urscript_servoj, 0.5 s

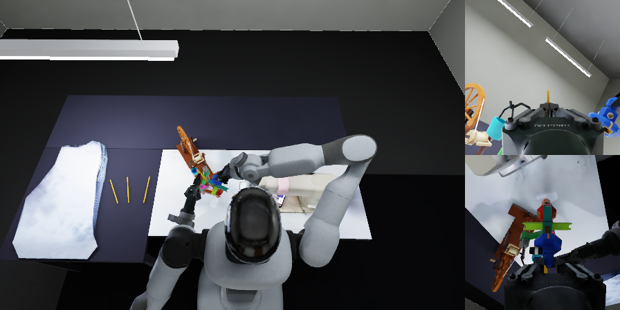R joints 56 68 -76 124 -39 33 -32, 334 122 350, 25 48 -84, -90 43 -2, 19. L joints 117 -66 -34 -120 -58 -28 26, 371 216 288, 92 -26 30, -38 -77 51, 3. Camera -170 42 1427, 50 1 -87, 1 -100 0
servoj([0.9776, 1.1882, -1.3281, 2.1633, -0.6821, 0.5816, -0.5660]) # right
rq_move(208) # right
servoj([2.0446, -1.1562, -0.5917, -2.0889, -1.0075, -0.4863, 0.4470]) # left
rq_move(247) # left

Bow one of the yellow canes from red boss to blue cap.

rq_move(255) # right
servoj([2.0031, -1.2412, -0.6971, -2.0492, -0.5502, -0.6016, 0.4847]) # left
rq_move(255) # left
